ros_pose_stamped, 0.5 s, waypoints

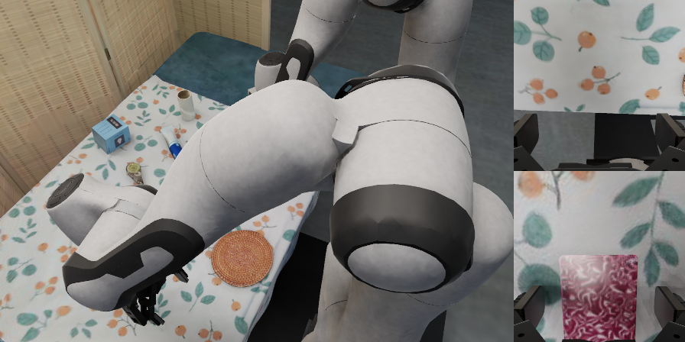R 360 -269 15, 0 0 -100, -65 -76 0, 79. L 335 307 158, -38 1 -93, 0 -100 -1, 85. Camera 69 491 926, 25 -56 -79, -92 -40 0
right_pose: {position: {x: 0.3605, y: -0.2689, z: 0.0147}, orientation: {x: -0.939, y: 0.345, z: -0.001, w: 0.000}}
right_gripper: {position: 0.0793}
left_pose: {position: {x: 0.3345, y: 0.3073, z: 0.1578}, orientation: {x: -0.981, y: 0.001, z: 0.193, w: 0.006}}
left_gripper: {position: 0.0849}

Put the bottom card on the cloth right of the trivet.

right_pose: {position: {x: 0.3579, y: -0.2686, z: 0.0153}, orientation: {x: -0.938, y: 0.345, z: 0.000, w: 0.000}}
right_gripper: {position: 0.0794}
left_pose: {position: {x: 0.3348, y: 0.3073, z: 0.1577}, orientation: {x: -0.981, y: 0.001, z: 0.194, w: 0.006}}
left_gripper: {position: 0.0850}
